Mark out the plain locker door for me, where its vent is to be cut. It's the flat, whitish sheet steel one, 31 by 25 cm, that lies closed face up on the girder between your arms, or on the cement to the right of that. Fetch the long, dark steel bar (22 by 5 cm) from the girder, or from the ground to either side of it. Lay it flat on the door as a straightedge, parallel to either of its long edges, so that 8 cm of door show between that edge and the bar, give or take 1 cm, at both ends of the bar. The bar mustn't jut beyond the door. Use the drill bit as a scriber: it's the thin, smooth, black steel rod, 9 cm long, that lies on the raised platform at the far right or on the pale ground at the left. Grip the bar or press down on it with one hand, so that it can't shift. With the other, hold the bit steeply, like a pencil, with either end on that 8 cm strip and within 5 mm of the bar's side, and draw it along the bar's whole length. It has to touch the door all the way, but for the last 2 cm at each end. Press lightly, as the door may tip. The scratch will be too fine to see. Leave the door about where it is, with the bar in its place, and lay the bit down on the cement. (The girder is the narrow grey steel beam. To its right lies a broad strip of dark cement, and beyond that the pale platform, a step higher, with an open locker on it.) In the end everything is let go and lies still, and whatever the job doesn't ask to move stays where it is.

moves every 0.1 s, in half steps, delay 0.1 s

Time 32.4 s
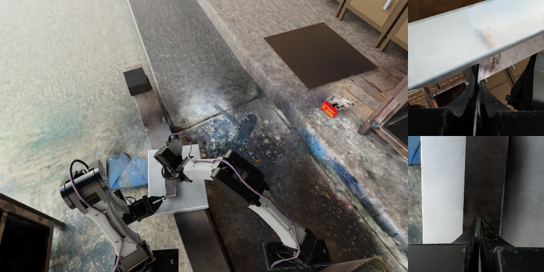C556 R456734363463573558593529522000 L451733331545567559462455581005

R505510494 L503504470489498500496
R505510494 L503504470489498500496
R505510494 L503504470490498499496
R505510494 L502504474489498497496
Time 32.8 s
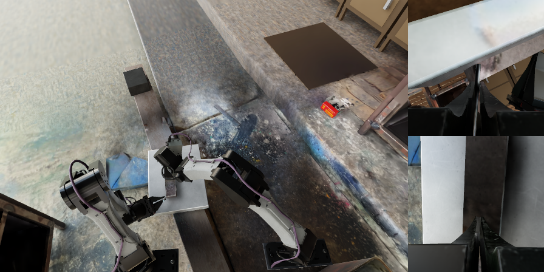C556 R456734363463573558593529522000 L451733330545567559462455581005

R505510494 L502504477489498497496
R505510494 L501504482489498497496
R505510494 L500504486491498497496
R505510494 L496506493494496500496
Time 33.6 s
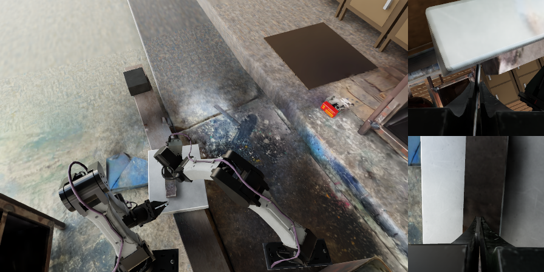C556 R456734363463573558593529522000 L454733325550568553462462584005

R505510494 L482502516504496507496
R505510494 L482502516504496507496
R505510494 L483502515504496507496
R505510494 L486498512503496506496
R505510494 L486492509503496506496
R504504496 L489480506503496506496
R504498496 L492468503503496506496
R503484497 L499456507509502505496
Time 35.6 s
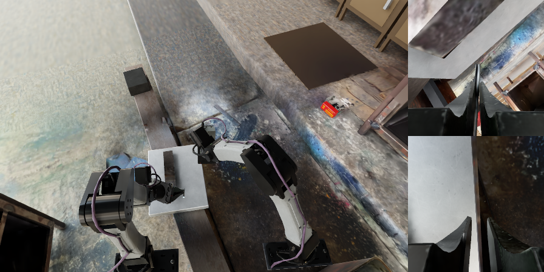C556 R501727374483584551599514510021 L475724337550574544531437571005

R633378551521500501507 L591482564553562523496
R634382541521500501511 L594486561554562521496
R637382536521500501507 L598484562559562520496
R638386523523500499511 L602488564560562518496
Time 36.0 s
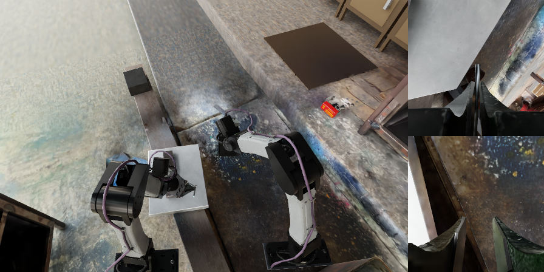C556 R526720376490586550599509505034 L487727340552576539558435548005

R641390517523500499507 L608492561560562515496
R640398503523500497511 L615498556560564515496
R640404495523498497507 L619500555561564514496
R635410485522498494512 L623506550563564512496
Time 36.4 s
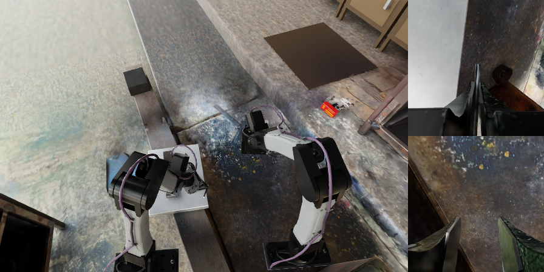C556 R551715373495588548600505500046 L500733342554576536577438516005

R631414478522498494508 L627512546563564510496
R610420480524498495509 L630520540563564510496
R593426483524496495505 L634526536562564507496
R562430498524494495505 L640532530564564505496
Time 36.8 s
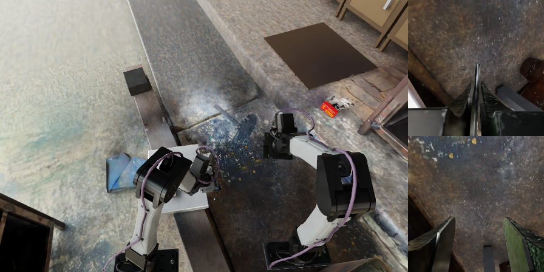C556 R571712364500589546600503495058 L514742342555576534583449480005

R541434509525492496500 L642536527562564504496
R520436519527492498500 L645546518564562502496
R512438522527494498500 L649554514562562501496
R506436528527496498500 L649562506562562498496
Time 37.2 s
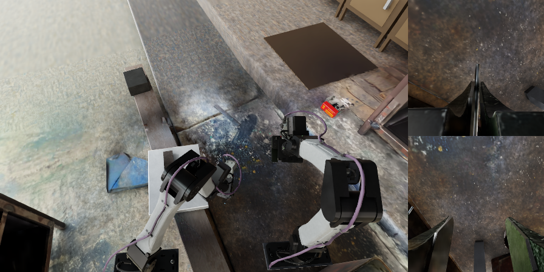C556 R575711362499589545600502497060 L530757341557576532577465446005

R507436531530498498500 L650566501561562500496
R507436531530498498500 L646566497559560495496
R507436531530498498500 L643568492556558496496
R507438534528498499500 L627556491549550492496
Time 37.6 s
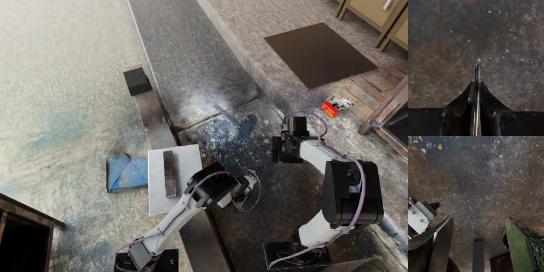C556 R575710361499588547600502498060 L545775337559574530559485421005

R505450532524500498500 L613546491545544490496
R504468525517500500500 L592520496535534486496
R500482517510500498500 L578502502529526484496
R502490510 L565482507521518481496
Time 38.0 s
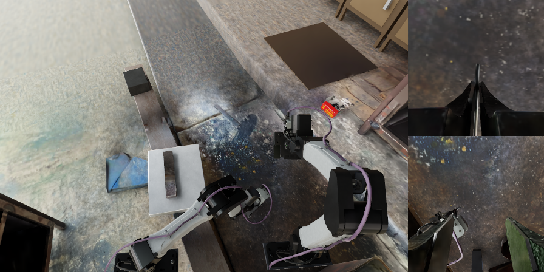C556 R576705365499584554600501499060 L553786334560574530546498411005

R500492506 L561474508516514480496
R502494504 L557470504512512478496
R500494503 L554472501512512478496
R500496503 L552474500511512480496
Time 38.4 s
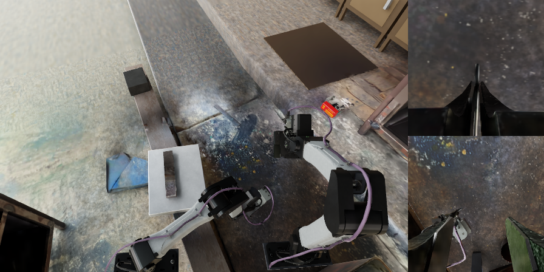C556 R576704365499583555600501499060 L553787336561573531545501411005

R500496503 L554474498509512479496
L550474500508512480496
L538478500508508483496
L527482501505506486496
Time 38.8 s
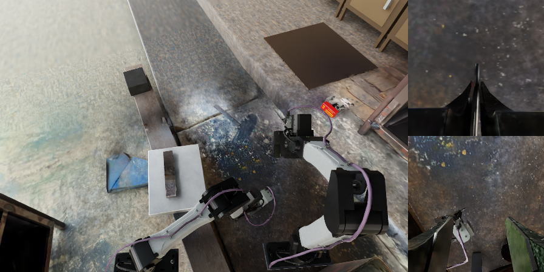C556 R576704365499583555600501499060 L558785336565569532543502410005

L518486501503504489496
L511492500500504494496
L507494498
L503498500
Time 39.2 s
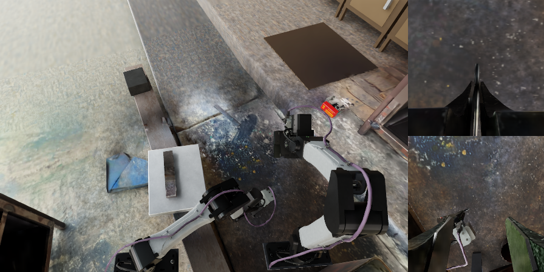C556 R576704365499583555600501499060 L560784336568566532541501409005

hold
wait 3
L497508500
L497516500
L497534500
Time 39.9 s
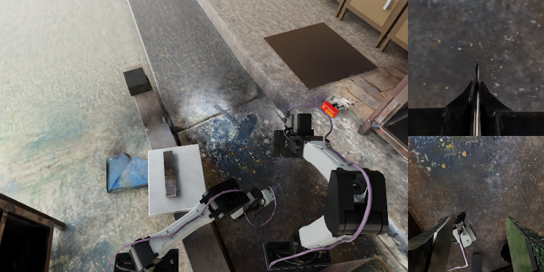C556 R576704366499583556600501499060 L561783336569565532541501409005

L493550499
L490556496
L490552496
L496540499
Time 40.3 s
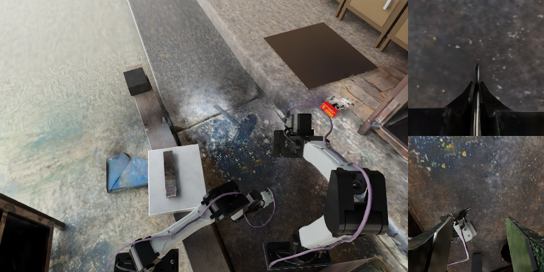C556 R576704366499583556600501499060 L560792336568566531541501409005

L499532501
L499526501
L497524500
L496518499
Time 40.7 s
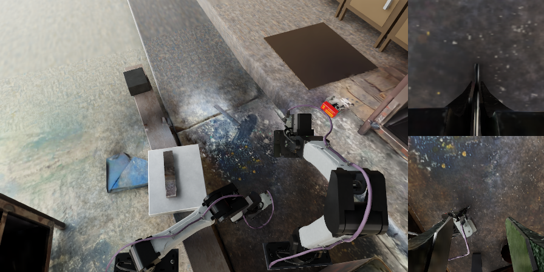C556 R576704366499583556600501499060 L560796336568566531541501409005

L496510499
L493508499500498500514
L493508499500498500510
L493508499500498500508
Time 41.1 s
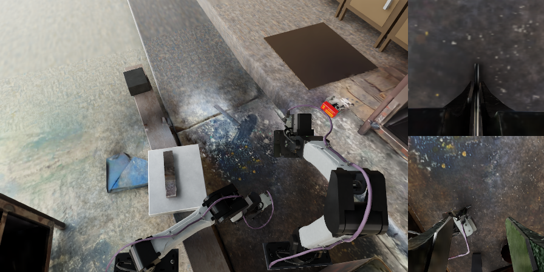C556 R576704366499583556600501499060 L561796336569565531540501409015

L493508499
L496504499
hold
L499500501500498500516
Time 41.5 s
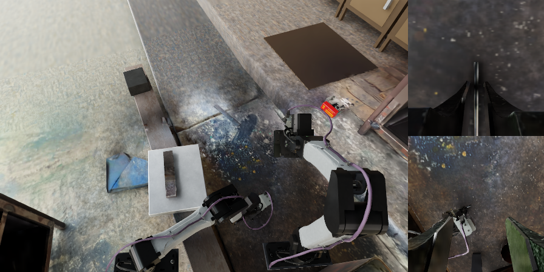C556 R576704366499583556600501499060 L560797336569565531540501409015

L497500500500498500516
L497502500499498501510
hold
L497502500
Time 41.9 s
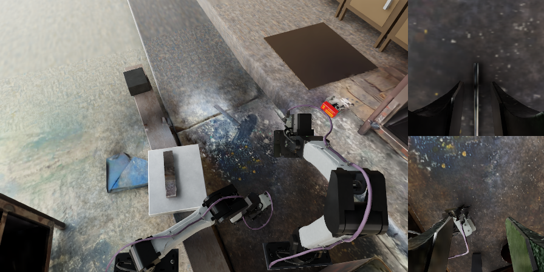C556 R576704366499583556600501499060 L560797336569565531540501409030

L497502500
L497496500
L497488500
L496466499
L494442497
L501402501501500499509
L514368511504500496509
L525346518505500491514
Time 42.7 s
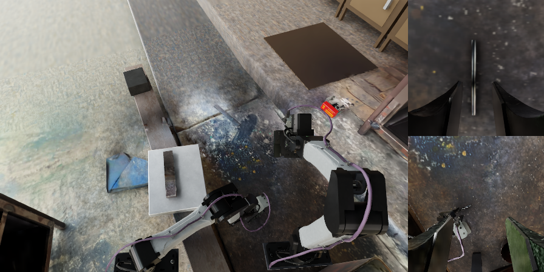C556 R576704366499583556600501499060 L554792332566570529540500409038

L523344519507500490509
L516378515504500493508
L506412508
L502450504
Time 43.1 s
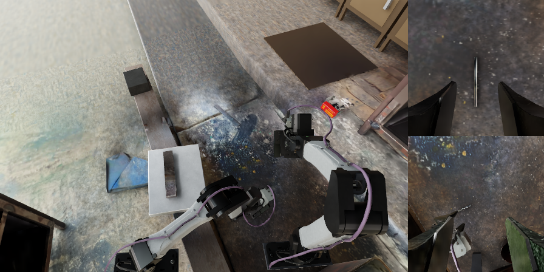C556 R576704366499583556600501499060 L558774334569565532541501409049

L497470500
L500474503
L502472504
L502472504
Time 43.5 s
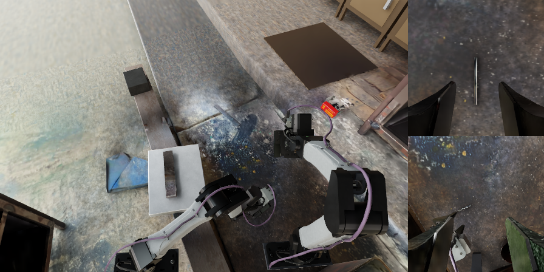C556 R576704366499583556600501499060 L557774334568566531540501409049

L504472507
L507478507
L503490503
hold
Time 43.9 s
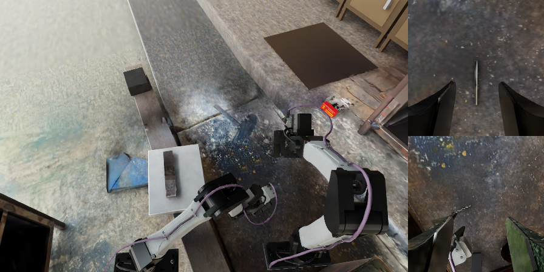C556 R576704366499583556600501499060 L558769334569565531541501409049

L496506499
L496504499
hold
hold
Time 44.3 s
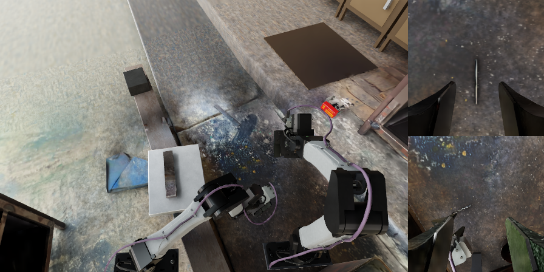C556 R576704366499583556600501499060 L557770334568566531540501409049

hold
hold
hold
hold
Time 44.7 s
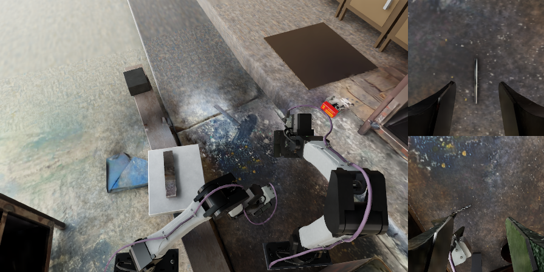C556 R576704366499583556600501499060 L557770334568566531540501409049

hold
hold
hold
hold
